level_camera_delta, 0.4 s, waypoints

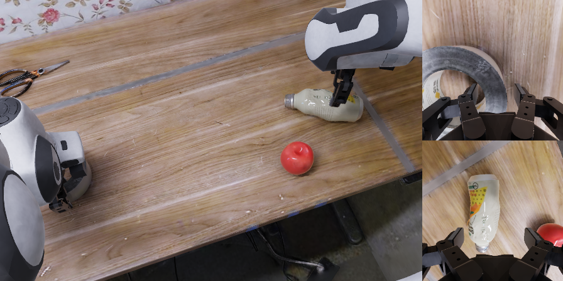R 280 755 570, 0 100 1, -17 1 -99, 85. L -328 861 356, 0 100 0, 34 0 -94, 52. Camera 891, 0 87 50, 100 0 0

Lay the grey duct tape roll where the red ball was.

R506519519499508500501 L501497498501499499500
